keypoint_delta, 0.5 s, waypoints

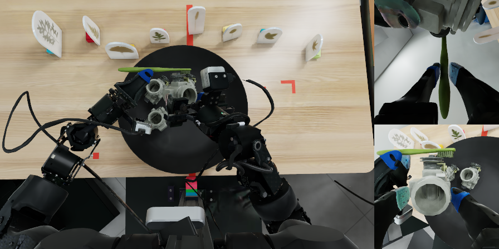R -20 611 134, -55 63 55, 82 54 19, 59. L -89 599 186, 73 -6 68, -19 94 30, 14. Camera 850, -1 99 12, 100 1 0

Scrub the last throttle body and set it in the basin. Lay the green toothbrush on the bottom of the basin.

R500501499533522508466478492 L496498498503487496497513504
